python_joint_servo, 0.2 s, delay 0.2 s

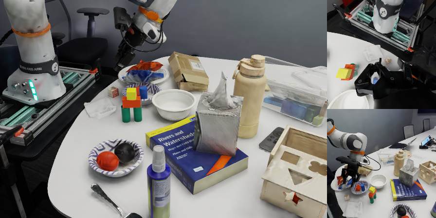R joints 34 -2 -12 -150 5 113 -10, 235 113 147, -57 -14 -81, -43 89 14, 61. Camera 689 -820 577, -24 82 -52, 96 28 0
arm.servo_j([0.591, -0.030, -0.212, -2.616, 0.079, 1.979, -0.176])
arm.gripper.move(0.061)

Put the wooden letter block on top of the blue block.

arm.servo_j([0.670, -0.158, -0.115, -2.817, -0.051, 2.258, -0.236])
